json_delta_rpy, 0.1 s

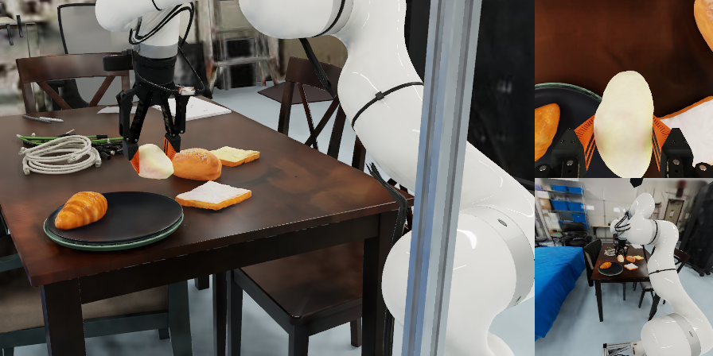R 783 130 92, 23 2 -97, 5 -100 0, 61. Camera -499 533 508, 84 -44 -32, -46 -89 0

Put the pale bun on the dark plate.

{"arm": {"position": {"x": -13.4, "y": 7.0, "z": -1.5}, "rotation": {"roll": 0.0, "pitch": -0.1, "yaw": 2.5}, "grip": 0.15}}
